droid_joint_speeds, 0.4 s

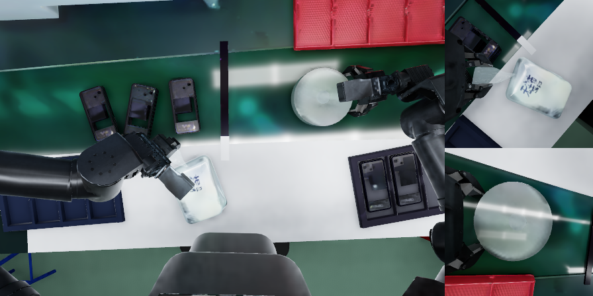R joints -8 -46 29 -79 26 -5 69, 362 -332 10, -5 28 -96, 98 18 0, 98. L joints -77 57 -135 -139 -17 44 -48, 198 181 85, -6 -6 -100, -70 71 0, 40. Camera 276 -8 861, -9 5 -99, 0 -100 -5

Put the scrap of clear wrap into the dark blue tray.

[0.00, 0.00, 0.00, 0.00, 0.00, 0.00, 0.00, 0.10, -0.26, 0.44, -0.38, 0.02, -0.39, -0.56, -0.03, 0.72]
